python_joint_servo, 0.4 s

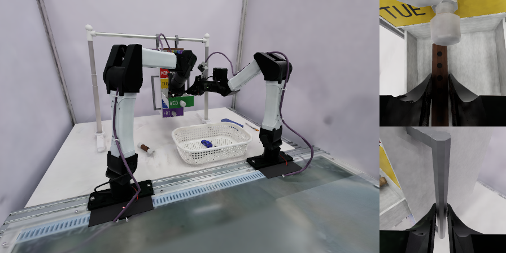R joints 18 95 55 40 -26 0, 447 -81 237, 71 70 0, 70 -71 0, 12. L joints -51 101 95 -40 -44 -24, 363 36 235, 85 6 -53, -4 -98 -19, 20. Camera -499 243 456, 86 -30 -40, -33 -94 0
right.servo_j([0.316, 1.652, 0.955, 0.706, -0.462, -0.001])
right.gripper.move(0.012)
left.servo_j([-0.889, 1.766, 1.652, -0.702, -0.775, -0.414])
left.gripper.move(0.020)

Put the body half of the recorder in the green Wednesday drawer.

right.gripper.move(0.000)
left.servo_j([-0.903, 1.709, 1.530, -0.544, -0.824, -0.381])
left.gripper.move(0.000)
